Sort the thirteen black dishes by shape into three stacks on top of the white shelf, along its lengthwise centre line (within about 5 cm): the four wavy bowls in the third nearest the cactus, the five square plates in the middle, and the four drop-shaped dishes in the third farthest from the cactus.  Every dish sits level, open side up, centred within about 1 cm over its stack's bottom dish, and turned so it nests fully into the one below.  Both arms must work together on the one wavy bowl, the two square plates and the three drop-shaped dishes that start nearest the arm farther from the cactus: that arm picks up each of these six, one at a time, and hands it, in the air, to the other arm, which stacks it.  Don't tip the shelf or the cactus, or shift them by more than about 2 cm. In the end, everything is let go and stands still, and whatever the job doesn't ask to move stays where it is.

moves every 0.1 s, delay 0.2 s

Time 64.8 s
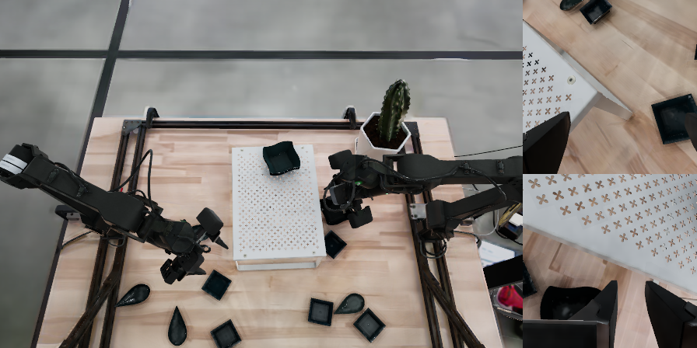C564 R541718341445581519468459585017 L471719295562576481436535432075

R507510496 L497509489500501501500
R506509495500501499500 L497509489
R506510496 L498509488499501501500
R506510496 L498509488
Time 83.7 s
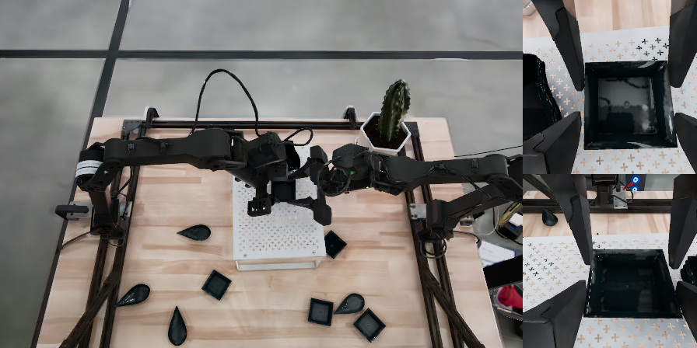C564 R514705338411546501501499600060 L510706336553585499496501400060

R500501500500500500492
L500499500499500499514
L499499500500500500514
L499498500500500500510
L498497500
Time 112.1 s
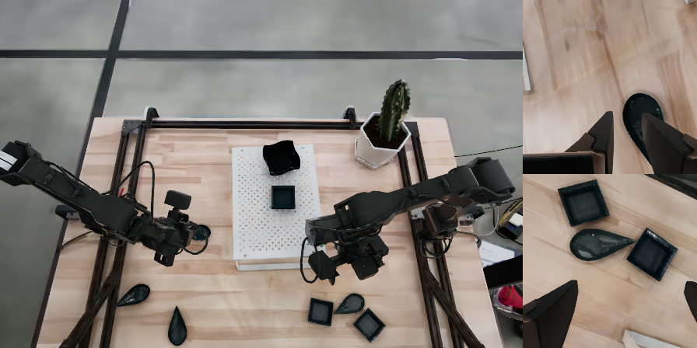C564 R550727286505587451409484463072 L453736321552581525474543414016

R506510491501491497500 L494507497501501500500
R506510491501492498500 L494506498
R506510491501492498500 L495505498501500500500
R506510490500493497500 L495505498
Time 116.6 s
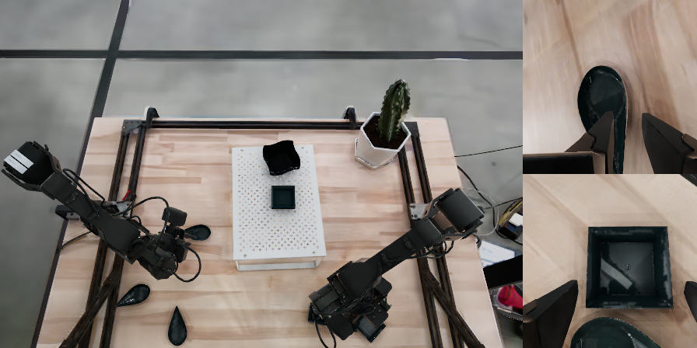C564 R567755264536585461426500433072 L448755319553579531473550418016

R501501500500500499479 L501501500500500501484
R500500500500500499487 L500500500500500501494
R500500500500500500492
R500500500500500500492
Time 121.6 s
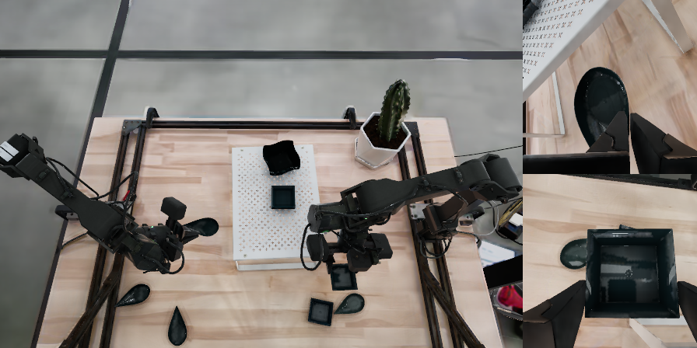C564 R546717290493585448401489496060 L458726315573563525473561425001

R493492510499508501490 L504495499
R493492510499508500490 L503495499500501500500
R492492510499508500490 L504495500
R492493510499509500490 L504495500
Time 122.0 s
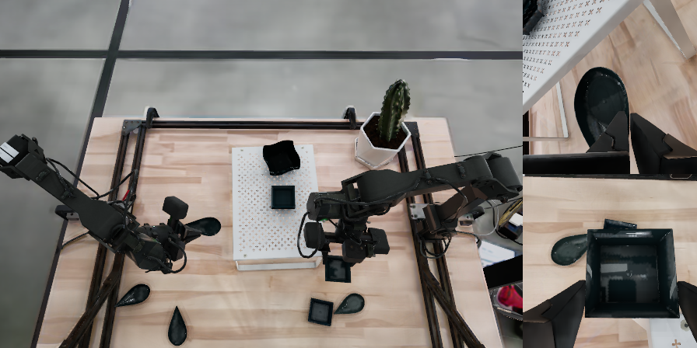C564 R543714294487585449401489507060 L460724314573563525473561425001

R492494511499510500490 L504495499
R492493511499510500490 L504495499
R492494512499510500490 L504495500500501499500
R492494511499510500490 L504495500
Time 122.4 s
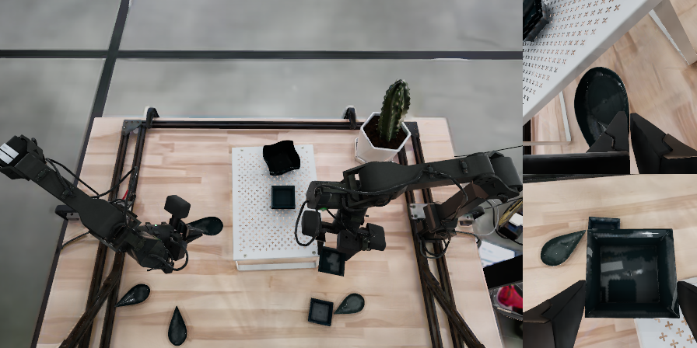C564 R539712298481584450403489519060 L461722314574563524472561425001

R492494511499510500490 L505496499
R492495512499510500490 L505495499
R492496513499511500490 L505496499
R491496512499511500490 L505496500501501500500
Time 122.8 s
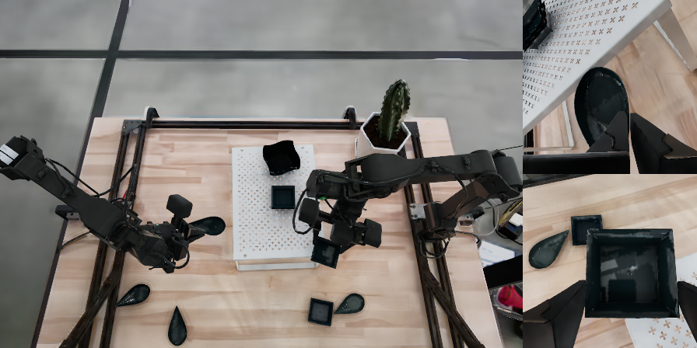C564 R536709303474584452406489533060 L463720314574563523472561426001

R492496512499511500490 L504496500
R492496512499511500490 L505496499
R492496512499511500490 L505496499
R492497512499512500490 L505496500
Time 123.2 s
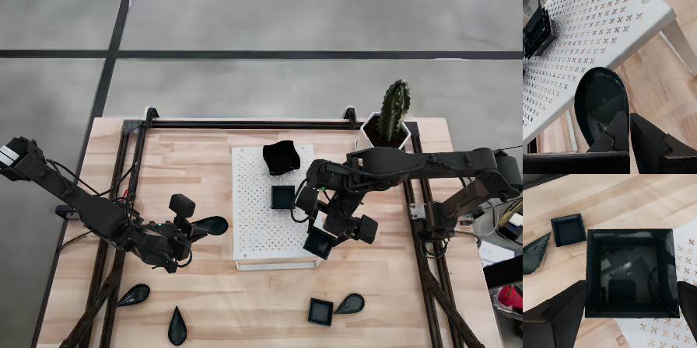C564 R533708308467583455412490547060 L465718313575563523471562427001

R492497513498512500490 L505496500500501500500
R492498513498511499490 L505497499
R492498513499511499490 L505497499
R491498512499512500490 L506497500500501500500
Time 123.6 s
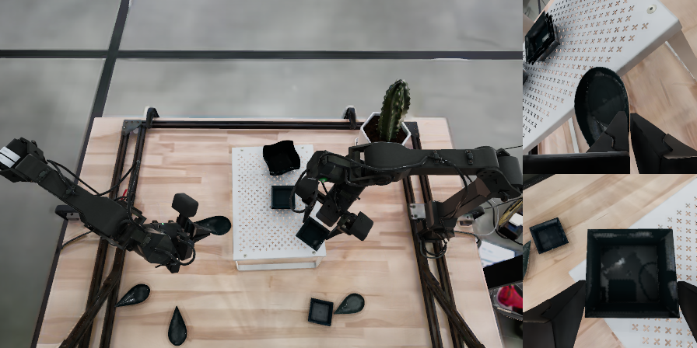C564 R530707313460582460421491561060 L467717313575563522471561427001

R491498513499512500490 L506497500
R492499513498511499490 L505497499501501501500
R492499513498511499490 L505496499
R492499512498512499490 L506497500500501500500
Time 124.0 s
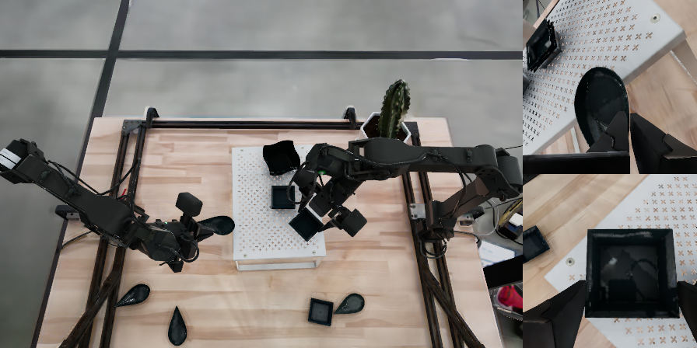C564 R526706318454582466432492573060 L469716313575563522470561427001

R492499512499512499490 L506498500500502500500
R492499513499512500490 L506498500
R491500514499513500490 L506497499501501501500
R492501513498513499490 L506497499500501501500
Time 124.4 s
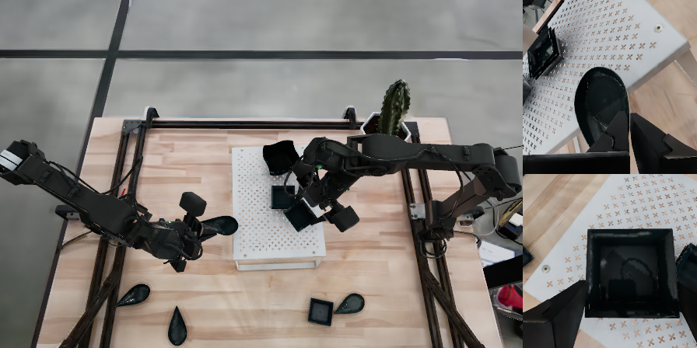C564 R523706323450582472444494583060 L471715312575563520468561428001

R492501513498513499490 L505498499
R492501512499512499490 L505498500500502500500
R492502512499513499490 L506498500
R492503513498514499490 L507498500501502501500
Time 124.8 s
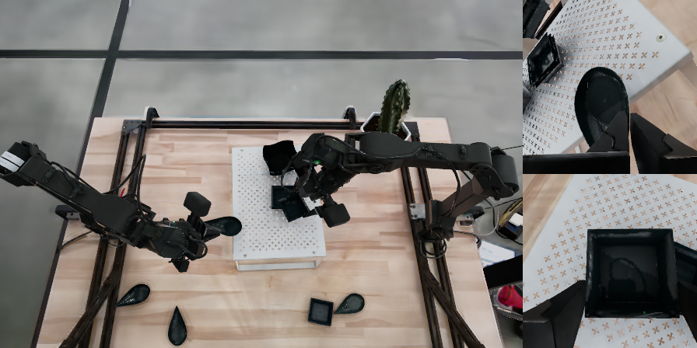C564 R520706329447582480460496592060 L474714312575564519466561428001

R492504513498515498490 L507498500
R492505512498515498490 L506498500500502501500
R493507511498516498490 L506499499
R494510510498517498490 L507498499500502501500
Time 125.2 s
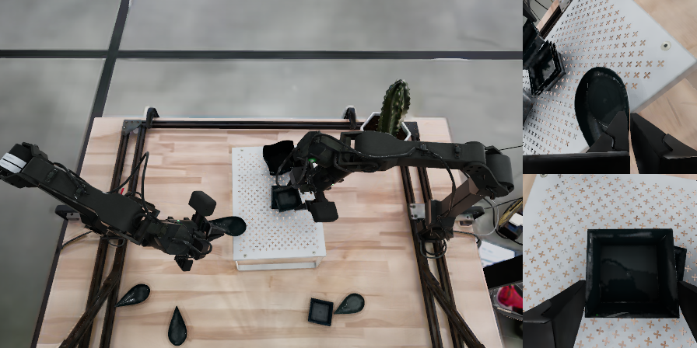C564 R517707334445583489479499598060 L476713312574564518464561429001

R497511506499513498490 L507499499500503502500
R499513502499508498490 L507498500500503502500
R499511501500503499490 L506499500501503502500
R500510500 L506499499501503502500
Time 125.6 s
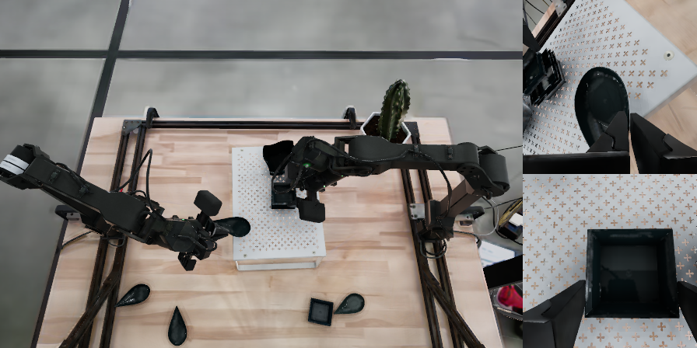C564 R515711337446584499499500600060 L479712311574566515461560430001

R500504500500500500514 L507498499500503502500
R500501501500501500513 L508498499500504503500
R501498500500500500509 L508498499500504503500
R501497500 L507498499500504503500
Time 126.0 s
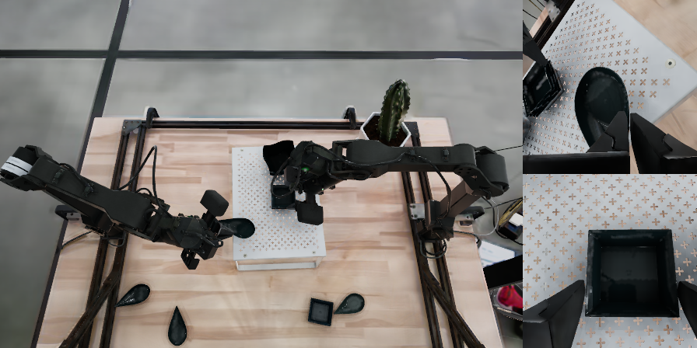C564 R515714337446584500500500600067 L481712311572568512456559432001

R502492500 L507498500500504503500
R503488500 L508498499500504503500
R503487499500501501500 L508498499500504503500
R503487498500501502500 L508498499500504503500
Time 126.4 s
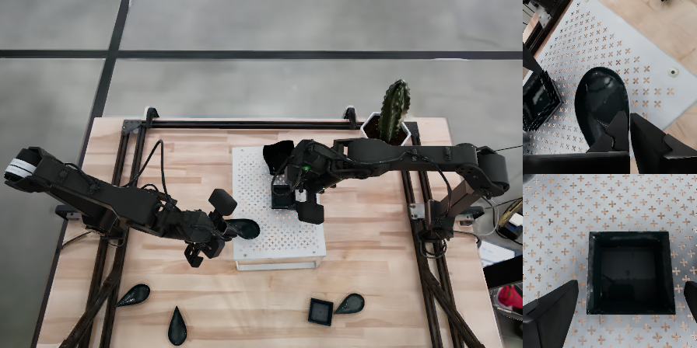C564 R516712338446584500501500600072 L484711310570571507449557435001

R502488495500501504500 L508498500500504503500
R502489492500502504500 L509498499500503503500
R501492489500502504500 L509498499500503502500
R500493488500502504500 L509498499500503502500
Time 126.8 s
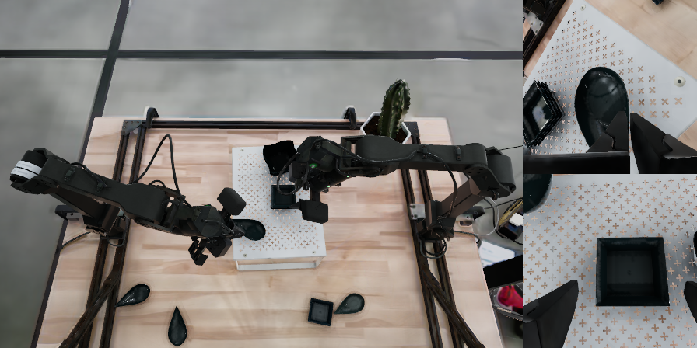C564 R517707336443582501502500600072 L487710310567574504444554437001

R500495487500501504500 L509499499500503503500
R500495487500501504500 L509498499500503503500
R500496486500502504492 L509498500500503502500
R499497486501502504492 L509498500500503502500
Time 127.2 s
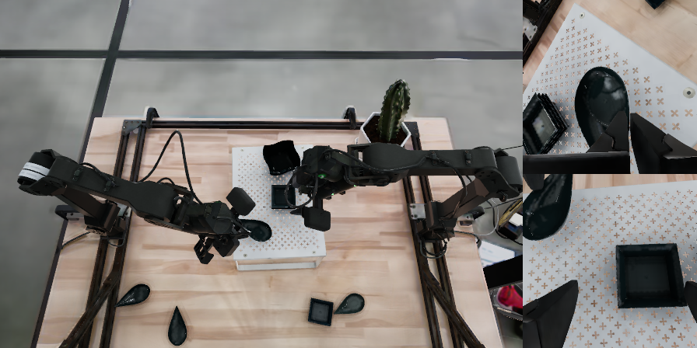C564 R516704331439579502504500600072 L491709309565576501440552440001

R499497486500502504495 L509497499500503502500
R499498486500502504500 L509497499500502502500
R499498487500502504500 L508498499500502502500
R499499488500502505500 L507499500500502502500
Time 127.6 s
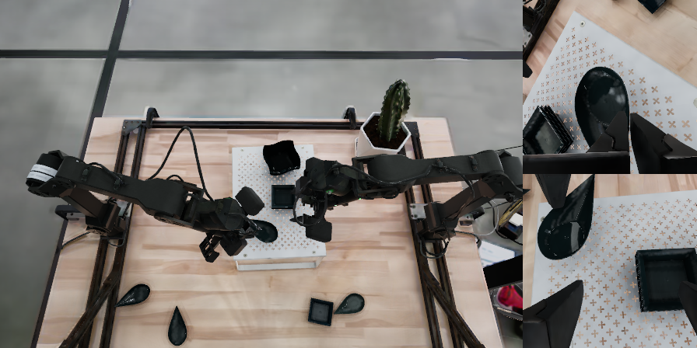C564 R516703325434575504506500600064 L495708309563578498436550442001

R499499489501502506500 L507499500
R499498490501502506500 L507499500500502501500
R499499490500502506500 L506499500
R499499491500502506500 L506499499500502502500
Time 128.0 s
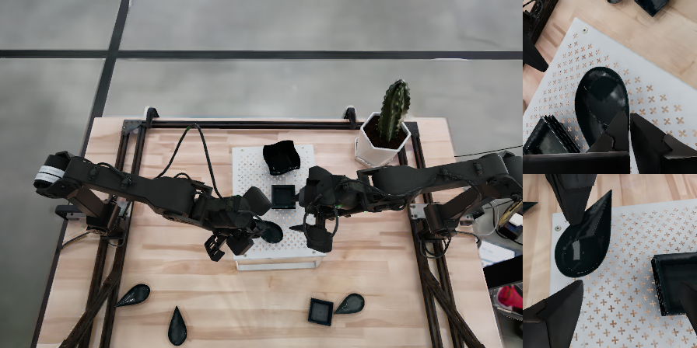C564 R516702320429570507509499600064 L497708309561579496433549444001

R499500492500502506500 L505498500
R499500495500501504500 L503499501
R500500496500501503500 L503499500
R500500494500501503500 L505499500500501501500
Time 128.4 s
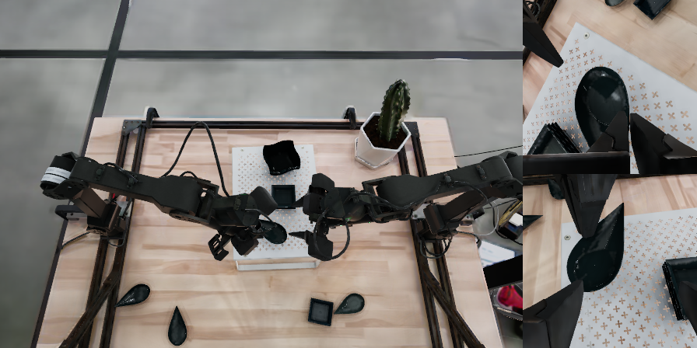C564 R515702317424564509511500599064 L499707308559580495431547445001

R500501493500501503500 L506498500
R499501494500501502500 L505499500500501501500
R499500496 L503500500
R500500497500501501500 L503500500500501501500
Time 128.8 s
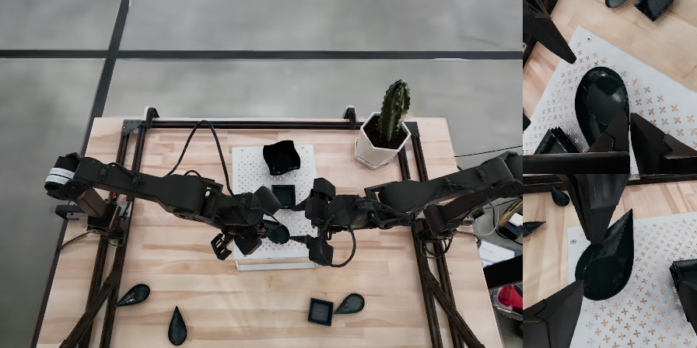C564 R515702315422561510512500599064 L501707308559581494430547445001

R500500496 L504499500
R499501495500501502500 L505499499500501501500
R499500495 L504499500
R500501496 L503500500
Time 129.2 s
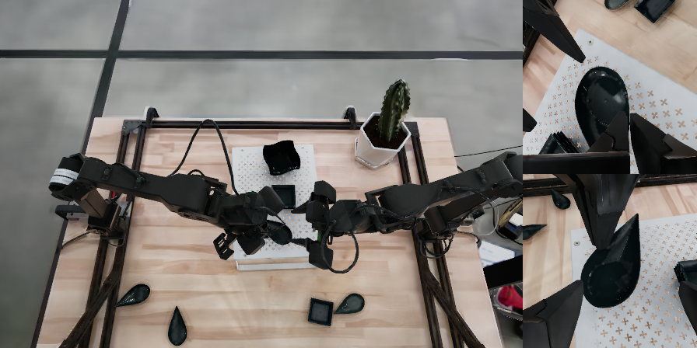C564 R515702313421560511513500599064 L503707308558582494429546446001

R500501496500500501500 L501500501
R499500496500501502500
R499501495
R500500495
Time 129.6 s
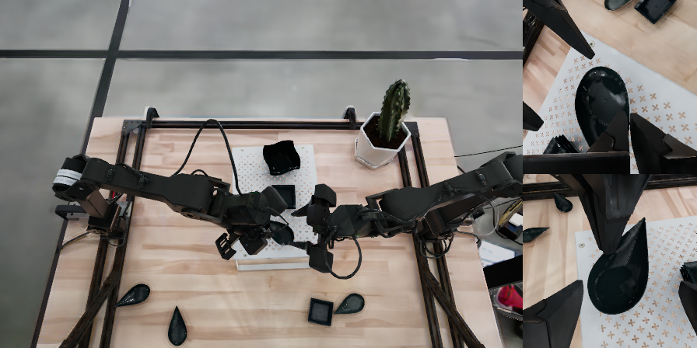C564 R515702312419558511514500599064 L504706308557582493429545446001

R500500495500500501500
R500500498
hold
hold
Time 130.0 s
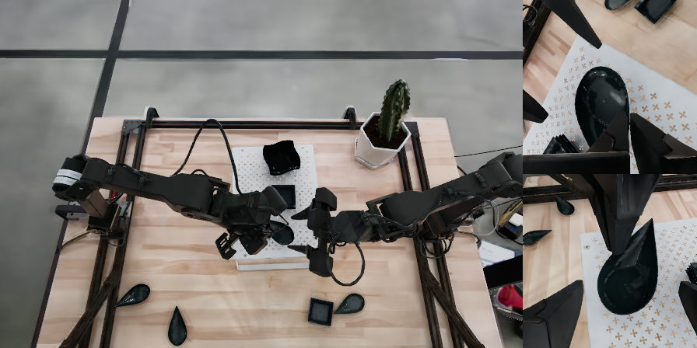C564 R515702310419557512514500599064 L504706308557582493429545446001

hold
hold
R496503500500501500500
R493506501500502500500
R491508502
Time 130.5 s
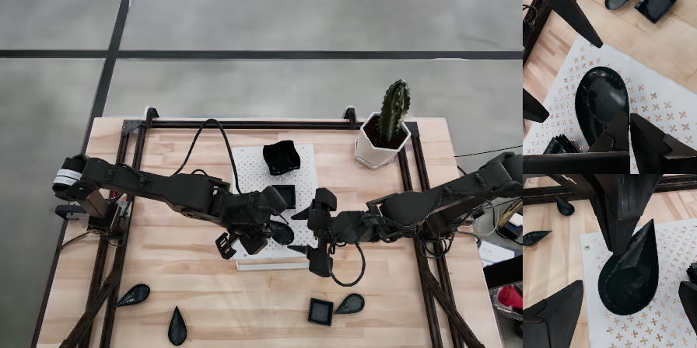C564 R514702310418557512515500599064 L504706308557582493429545446001

R491507502500502500500
R492506501
R492505501
R493505501
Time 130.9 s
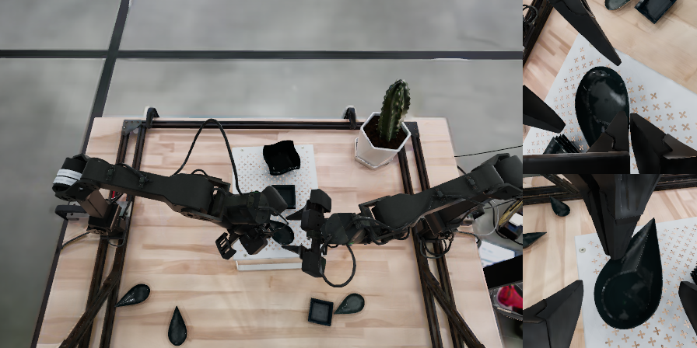C564 R511705311419557514517500599064 L504706308557582493429545446001

R493504501
R496502500500500500476
R499501500500500500476
R500500500500500500486
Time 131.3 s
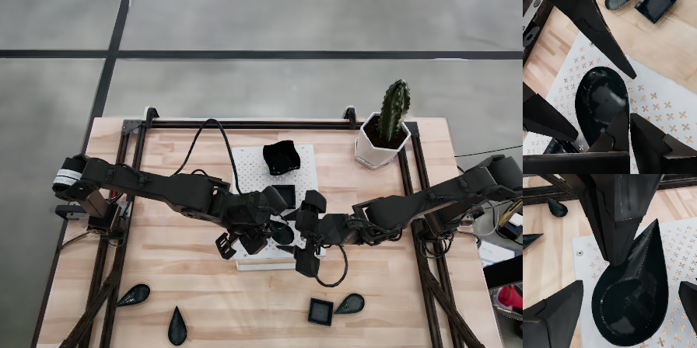C564 R509706311419557514518501598060 L504706308557582493429545446001

R500500500500500500492
R500500500500500500492
R500500500500500500492
L500500500500500501514
L499499500500501500513
L499497501500500500510
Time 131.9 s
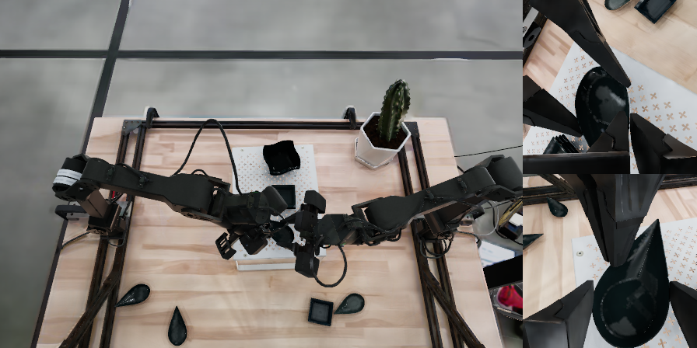C564 R509706311419557514518501598050 L504707308557582493429545446002

L498497500
R503503499500508500490 L496493500
R506507499500516500490 L494491501
R507508499499521500490 L491490500500501500500
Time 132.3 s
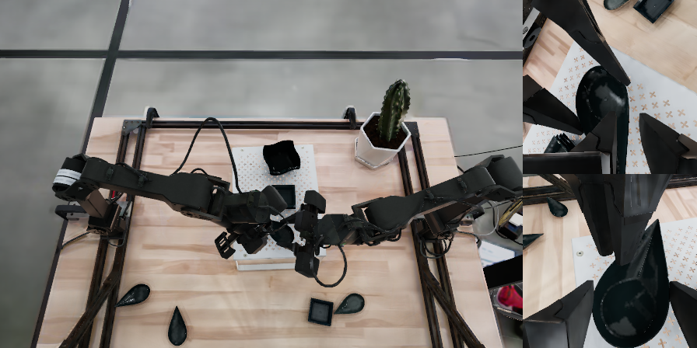C564 R509707311419557515519500598050 L503706308556582493428545447013

R506508500499521500490 L490491499499502501500
R505508499499521500490 L490496497
R505509499499521500490 L489501495499502501500
R505510499499521500490 L489504495499502501500
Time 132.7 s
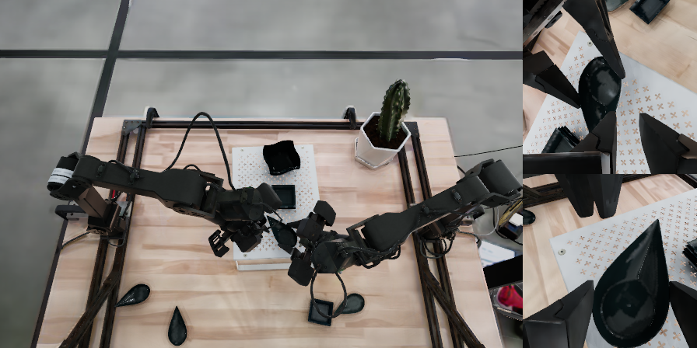C564 R511710311426557537545500590050 L500702308556583492427544447013

R505511499500521500490 L489505494499502501500
R503511500500517500490 L489505494499502501500
R502511500500514500490 L489506494
R500509500500507500490 L489506495499501502500
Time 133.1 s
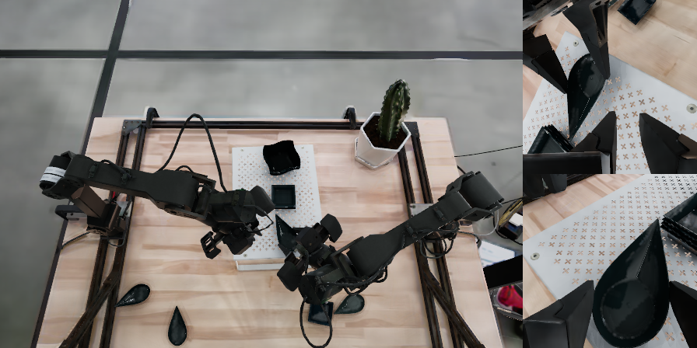C564 R514714310439556556568501573050 L495704306555583490425543449013

R500508500 L490506494499502501500
R500504500500500500514 L491505494499502501527
R500501500500500500513 L490507494499502501527
R501495498500500500509 L490507494499501501517
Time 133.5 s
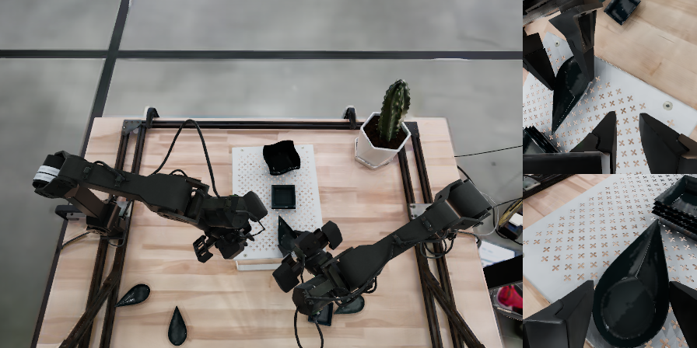C564 R514717310445556562575500567051 L491706304553584487423541450018

R502491497 L489508493
R502490497 L489507493499501501500
R502492498 L491505495
R503491498500499500500 L492505495500501501500
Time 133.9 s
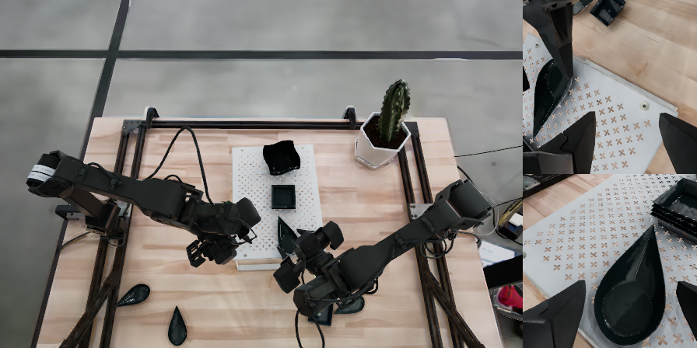C564 R515715310445556562574500567061 L487709301551584485422539451040

R505490496501498499500 L492506495500502501500
R509491494502496498500 L490507495
R511494493502495498500 L490507494499501500500
R512497493501494498500 L490507493499501501500
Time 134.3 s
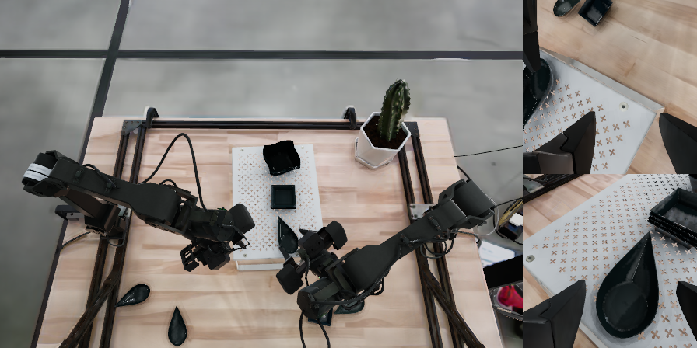C564 R516712309444556561573499568061 L483712299550585484421538453040

R513500493501494498500 L491507494
R513502493501494498500 L491507495499501501500
R513502493501494498500 L491507495
R513502493501495498500 L491507494499501501500
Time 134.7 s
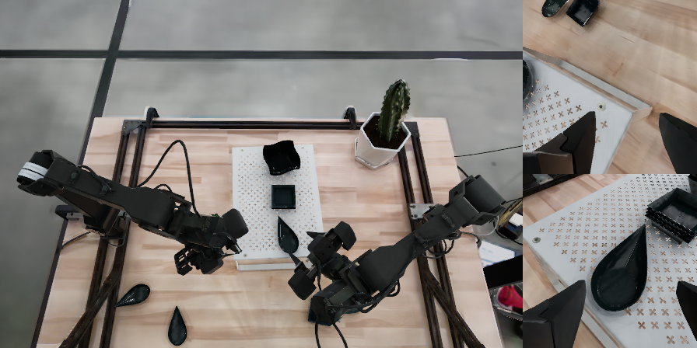C564 R521710306441556558568496574061 L479714297549585483419537454040

R512503493501495498500 L491507493499502501500
R512504493501494498500 L491507494
R512505494500494498500 L491507494499501501500
R512505493500494498500 L491507494
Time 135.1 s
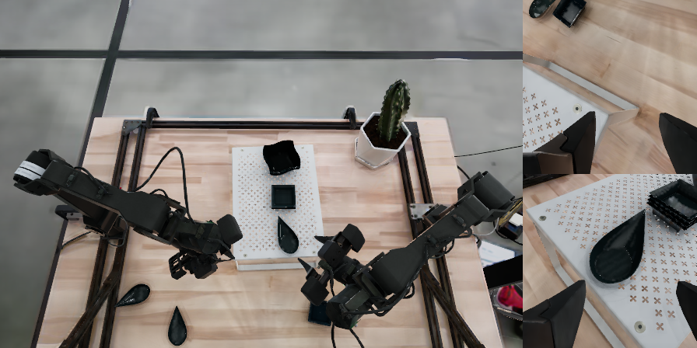C564 R526711303438557554562493578061 L475717295548586481418535455040

R512505493500494498500 L490507494499502501500
R513506493500493498500 L490507495
R512506494500493498500 L491507494499502501500
R512506494500493497500 L491508494
